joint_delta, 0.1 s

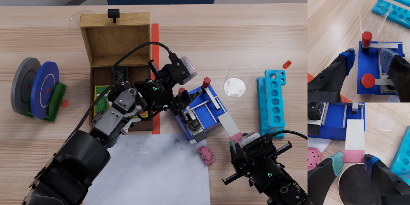R joints -9 48 -40 81 29 -6 12, 264 -189 60, 79 31 -53, 46 -87 17, 28. L joints -35 -3 45 46 -16 -30 11, 380 -88 114, 40 -76 -52, -88 -47 0, 33. Camera 29 10 901, 36 0 -93, -1 -100 0

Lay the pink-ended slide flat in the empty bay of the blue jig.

R501500500498500501501472 L499502500500497500502501
